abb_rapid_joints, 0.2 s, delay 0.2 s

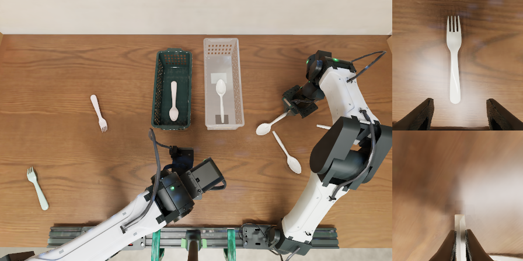R joints -11 135 109 -71 -4 44, 412 -336 31, -10 9 -99, -84 -54 3, 10. L joints -59 86 64 -62 -8 -57, 168 29 118, 18 -1 -98, 0 -100 1, 50. Camera 147 -6 750, 27 0 -96, 0 -100 0
T_ROB_R: MoveAbsJ [-11.3,134.8,108.5,-71.1,-4.3,43.7], vmax, fine, tool0;
T_ROB_R: g_MoveTo 10.0;
T_ROB_L: MoveAbsJ [-58.9,85.9,64.2,-61.8,-8.0,-57.3], vmax, fine, tool0;
T_ROB_L: g_MoveTo 49.9;

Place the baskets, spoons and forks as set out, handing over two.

T_ROB_R: MoveAbsJ [-11.4,131.6,113.4,-76.0,-4.0,43.7], vmax, fine, tool0;
T_ROB_R: g_MoveTo 0.0;
T_ROB_L: MoveAbsJ [-58.9,86.3,63.6,-62.2,-8.1,-57.3], vmax, fine, tool0;
T_ROB_L: g_MoveTo 50.3;
